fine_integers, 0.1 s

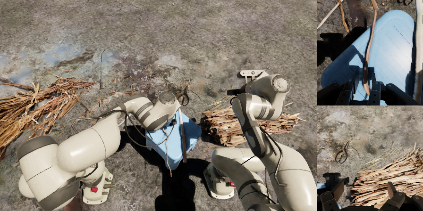R 348 -449 409, 49 -2 -87, -2 -100 1, 88. L 218 -35 281, 9 0 -100, 1 -100 0, 30. Camera -192 13 1213, 51 -2 -86, -4 -100 1
34751,-44941,40915,30188,-274,7965,8799,21796,-3522,28115,31372,234,1479,2974

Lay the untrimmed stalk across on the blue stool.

34750,-44942,40914,30188,-275,7965,8802,22584,-3029,31848,31398,210,1464,2933
